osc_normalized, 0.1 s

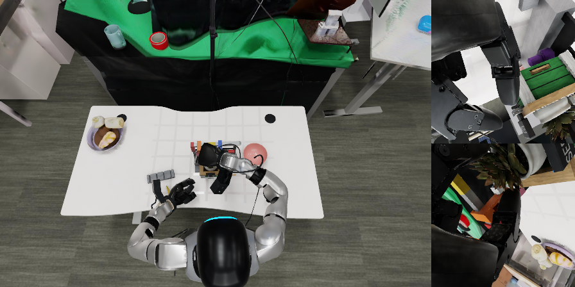R 333 14 200, 30 -8 -95, 18 98 -3, 42, tips -9 62 129, -2 115 127, -44 50 62. L 258 94 140, 14 -79 59, -83 23 50, 16, tips -14 -76 124, -12 -101 124, -52 -47 58. Camera 1 3 1077, 42 -2 -91, -8 -100 -2

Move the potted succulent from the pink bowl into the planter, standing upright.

[0.002, -0.001, -0.028, 0.000, 0.000, 0.000, 0.54, 0.000, 0.000, 0.000, 0.000, 0.000, 0.000, 0.000, 0.000, 0.000, 0.000, 0.000, 0.000, 0.000, 0.000, 0.000, 0.58, 0.000, 0.000, 0.000, 0.000, 0.000, 0.000, 0.000, 0.000, 0.000]
